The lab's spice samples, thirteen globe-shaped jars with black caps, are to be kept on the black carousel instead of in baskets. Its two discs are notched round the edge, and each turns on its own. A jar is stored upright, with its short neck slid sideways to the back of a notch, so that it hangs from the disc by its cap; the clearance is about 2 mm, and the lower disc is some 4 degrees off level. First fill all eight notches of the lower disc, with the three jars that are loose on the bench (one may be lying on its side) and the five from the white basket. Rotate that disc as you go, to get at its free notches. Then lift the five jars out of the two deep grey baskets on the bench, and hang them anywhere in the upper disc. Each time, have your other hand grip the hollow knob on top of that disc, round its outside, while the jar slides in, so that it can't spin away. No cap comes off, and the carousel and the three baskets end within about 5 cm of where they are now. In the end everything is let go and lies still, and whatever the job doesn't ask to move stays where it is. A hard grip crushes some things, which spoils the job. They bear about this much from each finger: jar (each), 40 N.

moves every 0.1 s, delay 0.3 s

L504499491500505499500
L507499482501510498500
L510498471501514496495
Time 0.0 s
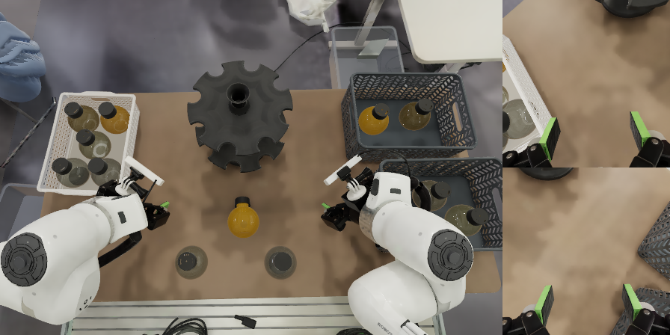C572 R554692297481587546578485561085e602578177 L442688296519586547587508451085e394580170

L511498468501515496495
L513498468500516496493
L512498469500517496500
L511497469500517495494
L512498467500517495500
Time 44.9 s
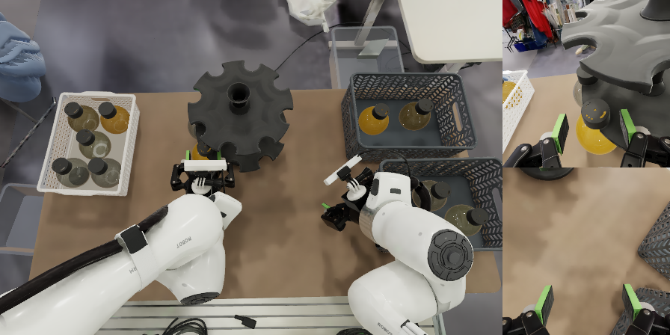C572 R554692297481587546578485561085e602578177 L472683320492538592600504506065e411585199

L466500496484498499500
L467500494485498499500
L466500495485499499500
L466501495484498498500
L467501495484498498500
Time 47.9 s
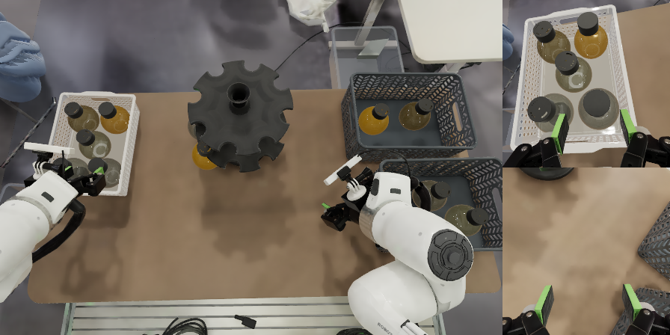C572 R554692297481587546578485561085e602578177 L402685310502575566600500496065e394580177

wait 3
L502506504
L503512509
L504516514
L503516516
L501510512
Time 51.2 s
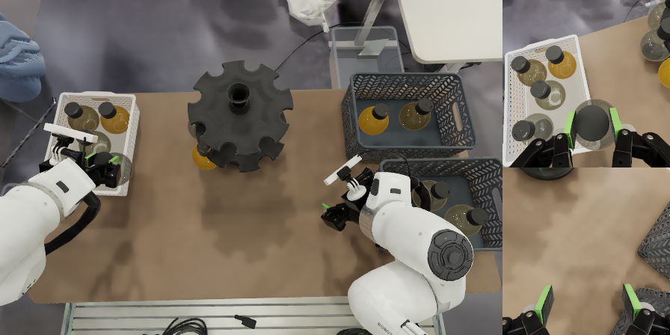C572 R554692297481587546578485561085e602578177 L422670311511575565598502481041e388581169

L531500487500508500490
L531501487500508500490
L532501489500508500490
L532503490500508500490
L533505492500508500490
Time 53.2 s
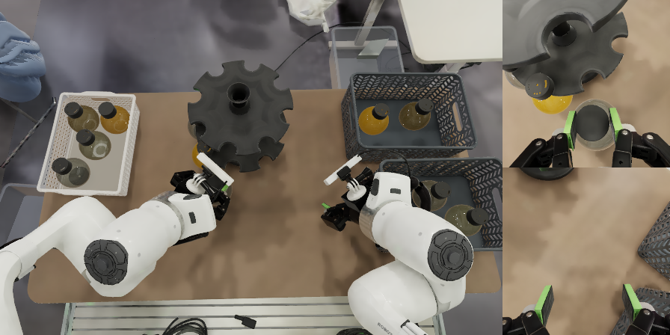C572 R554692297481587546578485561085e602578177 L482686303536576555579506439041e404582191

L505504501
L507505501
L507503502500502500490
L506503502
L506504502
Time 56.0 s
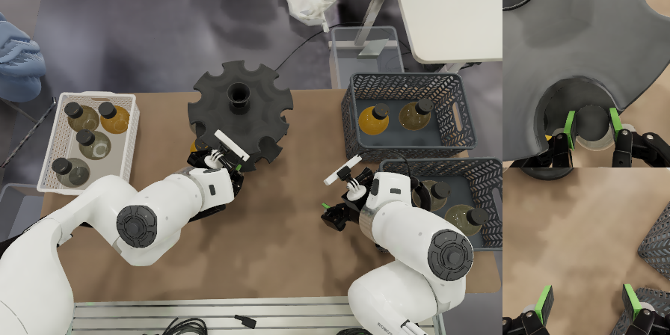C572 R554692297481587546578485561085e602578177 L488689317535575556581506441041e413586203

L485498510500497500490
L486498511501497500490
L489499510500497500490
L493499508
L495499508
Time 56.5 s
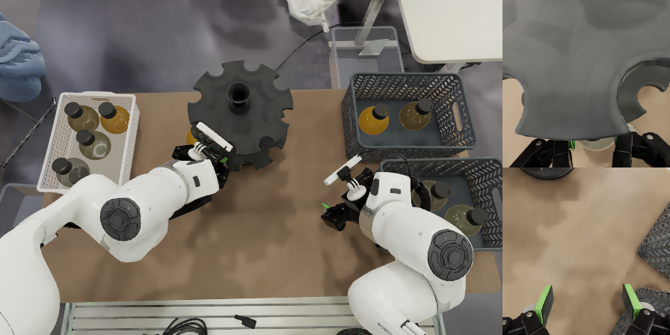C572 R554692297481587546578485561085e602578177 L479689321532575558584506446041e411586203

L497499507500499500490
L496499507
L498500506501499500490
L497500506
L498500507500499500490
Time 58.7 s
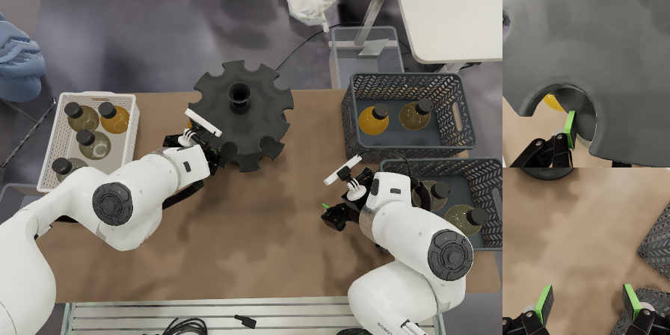C572 R554692297481587546578485561085e602578177 L474688328529575559586506449041e410587206

L493496492500499500506
L490489486
L481483481500498500500
L474484482
L471490492500496500500
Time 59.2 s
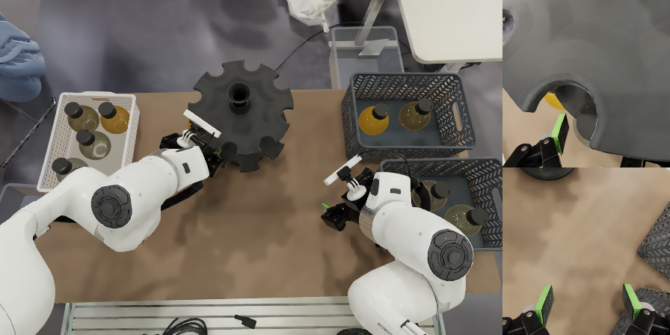C572 R554692297481587546578485561085e602578177 L473687327529574560586506450065e410586204

L469496502499494499500
L468500512500493499500
L470502513500493499500
L470503514500493499500
L469503515500493499500
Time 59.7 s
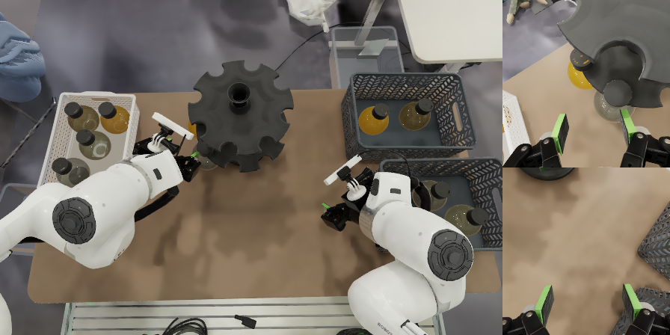C572 R554692297481587546578485561085e602578177 L459681323526574562590505457065e404582195

L471502516501494499500
L471502516501494499500
L470503516500494499500
L470502516500493499500
L471502515500494499500
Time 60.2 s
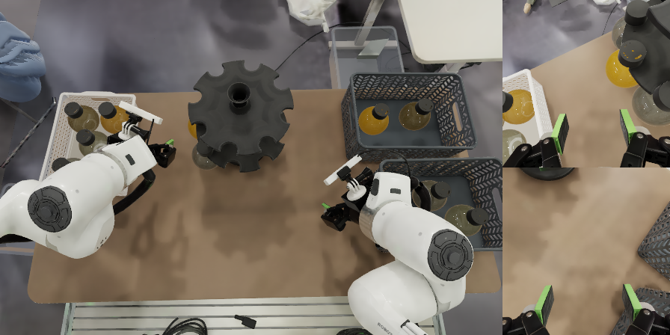C572 R554692297481587546578485561085e602578177 L443682330519573565595504468065e403583197

L471502516501494499500
L470502516501494499500
L472502516500494499500
L471502516500494499500
L472502515500494499500
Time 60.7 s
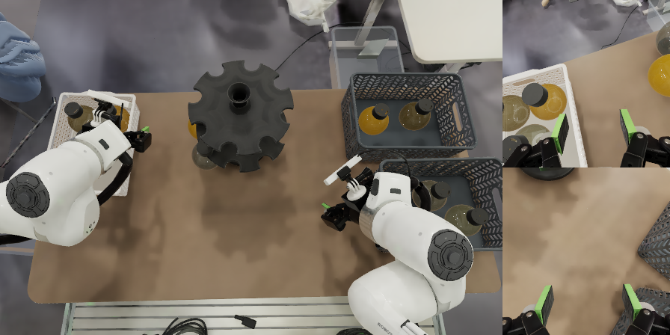C572 R554692297481587546578485561085e602578177 L427683338512572568598502480065e402584201

L483502509500497500500
L487501507500498500500
L487501507500497499500
L483502508500497500500
L489501507500498500500
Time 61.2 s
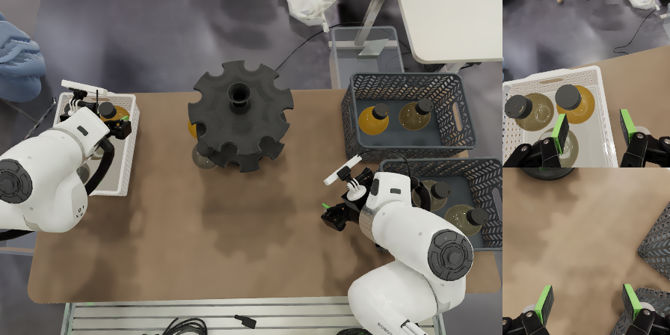C572 R554692297481587546578485561085e602578177 L414683345507572569599501489065e401586205

L495500504
L493501503500498499500
L494502503
L493501504
L494500504501499500500
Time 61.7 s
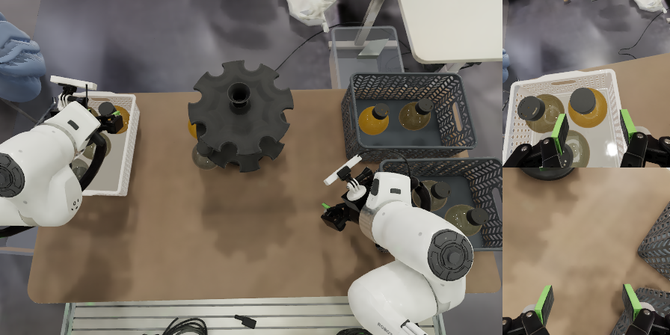C572 R554692297481587546578485561085e602578177 L408684347504572570600500493065e400586207

L494500504
L496501503500498500500
L496501502
hold
hold
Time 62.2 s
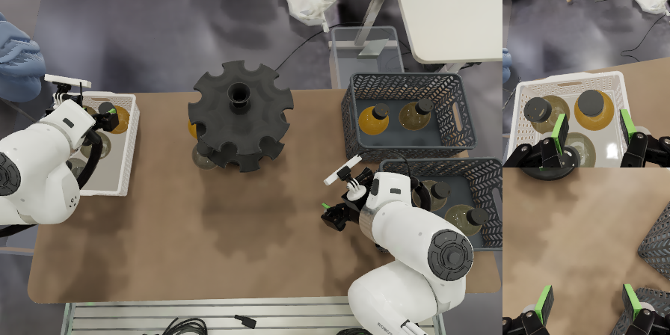C572 R554692297481587546578485561085e602578177 L405684349503571570600500496065e399587209

hold
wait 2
L500507505
L500513510
L500518515
L501517517
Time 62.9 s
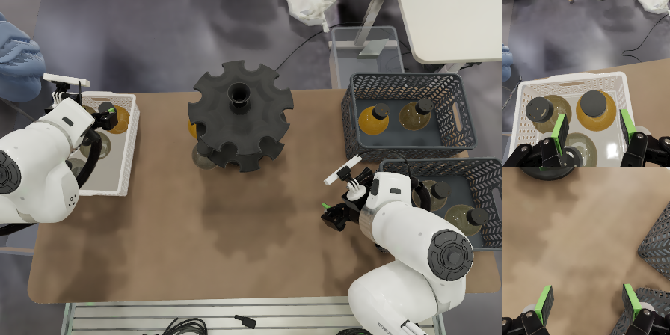C572 R554692297481587546578485561085e602578177 L404684349503571570600500497065e400587210

L501512512
L501507509
L500504505
L500504506
L500503504500501500467
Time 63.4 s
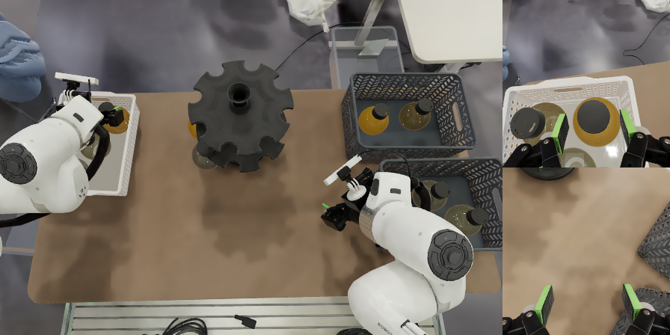C572 R554692297481587546578485561085e602578177 L404692355503572570600500497065e400592218

L500501502500501500467
L499499500500500500471
L500500500500500501480
L502500500500500500489
L500500500500500500491
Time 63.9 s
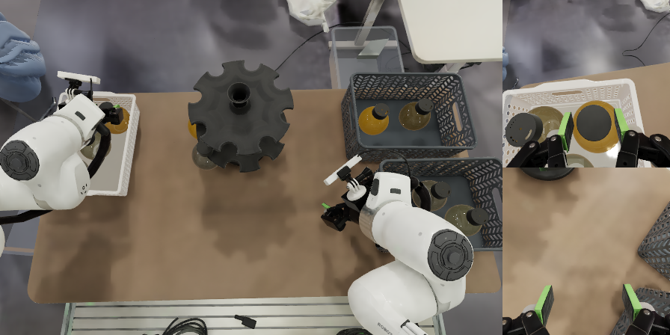C572 R554692297481587546578485561085e602578177 L404694357503572570600500496048e399593220

L499489500500500500491
L500478500500500500491
L501459498
L501451497
L507452492500501501490
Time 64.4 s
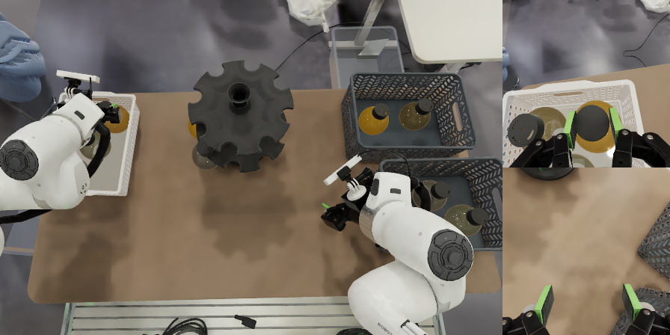C572 R554692297481587546578485561085e602578177 L404691357503571570600500496041e399592218

L513458488500502501490
L520474482500503500490
L522484478499504500490
L524496476500505500490
L525500476500506501490
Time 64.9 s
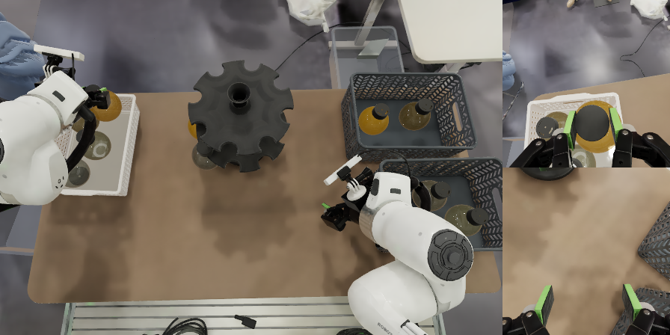C572 R554692297481587546578485561085e602578177 L408668354504571570600500494041e400585205

L525504475500506501490
L525504476500505500490
L525504476501505500490
L525504476501505500490
L525504475501506500490
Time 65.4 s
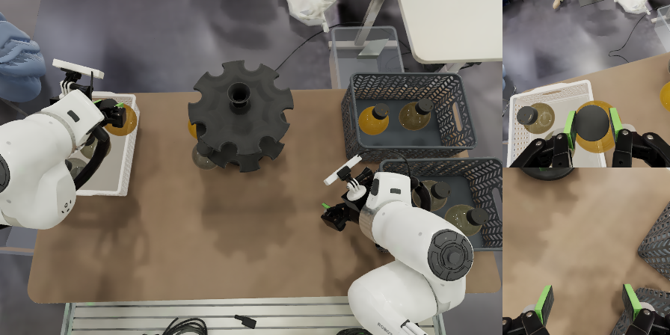C572 R554692297481587546578485561085e602578177 L421667342510572569599501484041e400582195

L525504476500506501490
L525505476500506501490
L525504476500505500490
L524504476501506500490
L525504475501506500490
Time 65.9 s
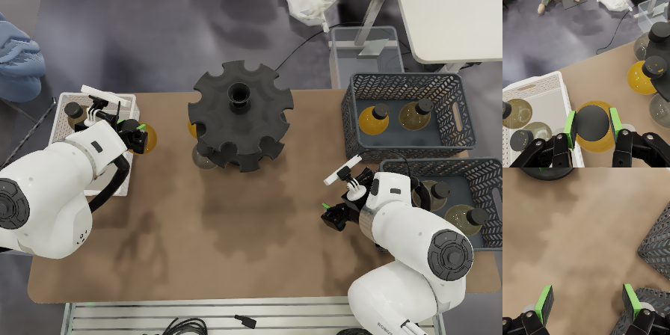C572 R554692297481587546578485561085e602578177 L435669330516572568596503474041e400581188

L525504476500506500490
L525504476500506500490
L525504476500507500490
L524505476501507500490
L525504476501507500490
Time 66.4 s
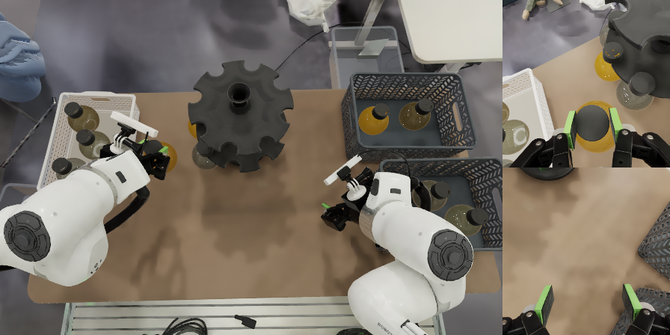C572 R554692297481587546578485561085e602578177 L448672318523572566593504463041e400580182

L525504476500507500490
L526505478500507500490
L527507481500507500490
L528511486501507500490
L530514490501507500490
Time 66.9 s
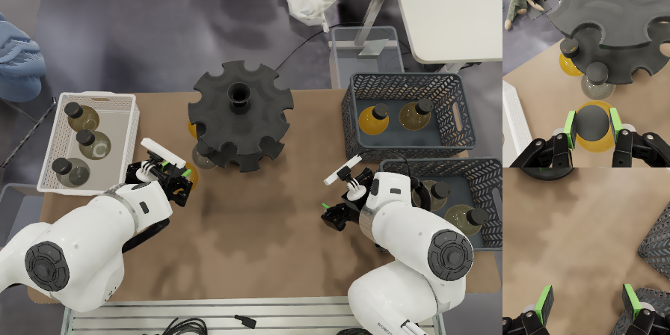C572 R554692297481587546578485561085e602578177 L462674306531572562587504452041e399580179

L530517497501506500490
L529516501500505501490
L519509503
L514508504500501500490
L512508504501501500490
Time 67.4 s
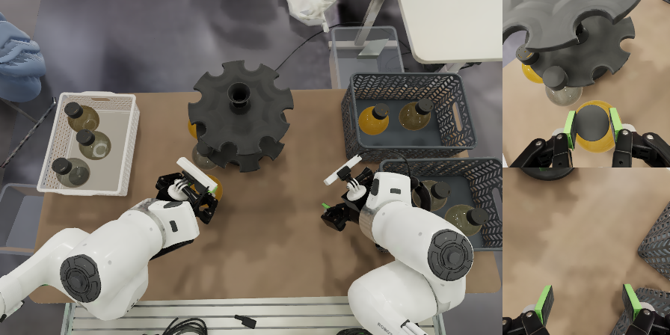C572 R554692297481587546578485561085e602578177 L477681301538572559581505442041e403580184

L515511505501502500490
L513508506
L507503503
L506503502500501500490
L505504502
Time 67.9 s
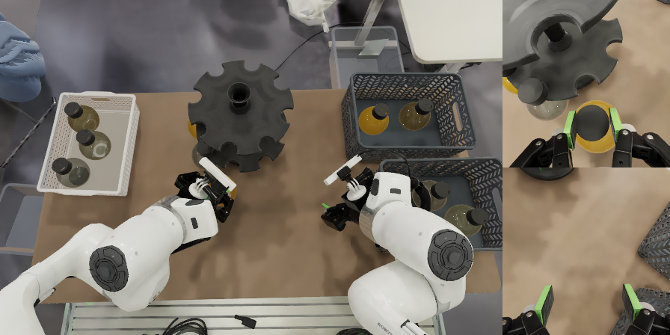C572 R554692297481587546578485561085e602578177 L484686303539572557579506439041e409582191

L506505504
L506504503
L507504502
L506504503501501500490
L504503503
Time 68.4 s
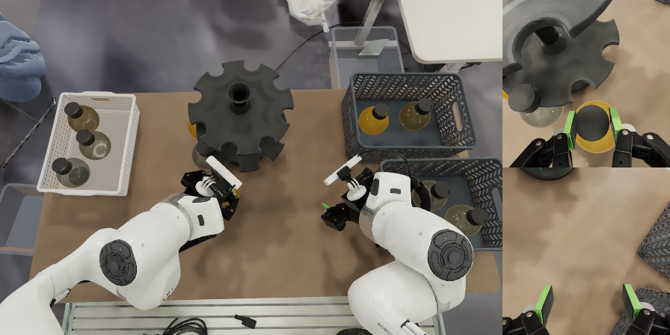C572 R554692297481587546578485561085e602578177 L487688304540572557578506438041e411583195

L501501502
hold
hold
hold
hold
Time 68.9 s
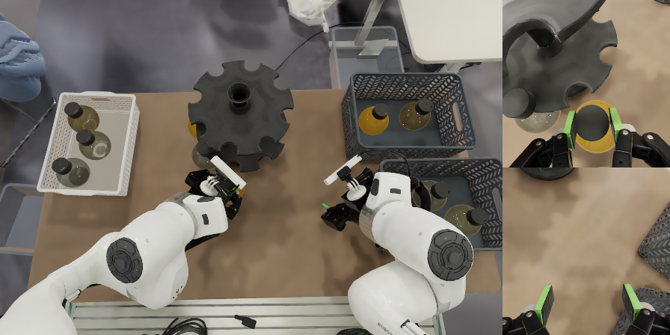C572 R554692297481587546578485561085e602578177 L489690304540572557577506437041e412584197

hold
L501499506
L502499511500498500490
L503500515
L506502514
L504501514
L501501515500499500490
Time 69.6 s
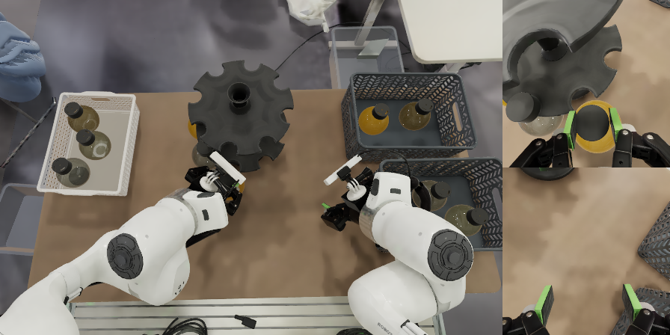C572 R554692297481587546578485561085e602578177 L489689307540571557578506438041e413584198

L503501511
L504501510
L503500509
L503500507500499501490
L497500505
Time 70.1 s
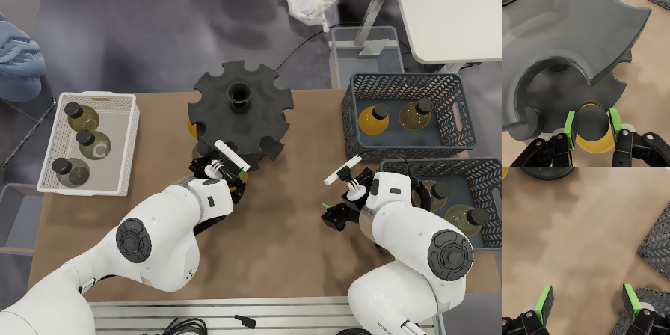C572 R554692297481587546578485561085e602578177 L490689313539571558579506439041e416586201

L493499504500498500490
L484499507500497500490
L482498506501497500490
L483498507501497500490
L481498510501497500490
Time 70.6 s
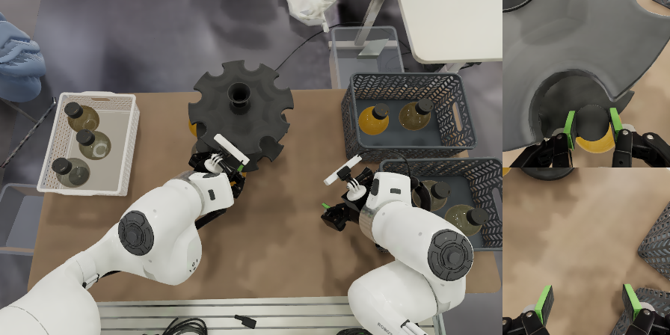C572 R554692297481587546578485561085e602578177 L489689317538572559581506441041e417587202

L482498512500497500490
L486498511500497499490
L492499508
L494499508500498500490
L495499509
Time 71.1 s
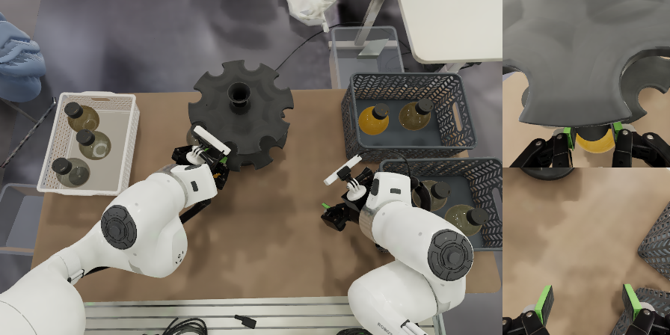C572 R554692297481587546578485561085e602578177 L479689321534571562584506446041e415586203

L497499507
L496499507500499500490
L497499506
L501500505
L499500506
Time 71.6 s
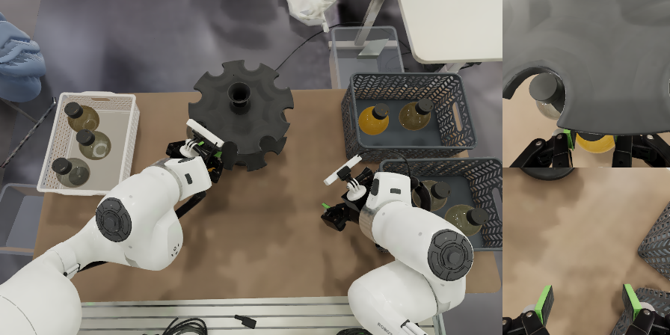C572 R554692297481587546578485561085e602578177 L475688325532571562586506449041e414587204

L497499508501499500490
L499499506
L502500502
hold
hold
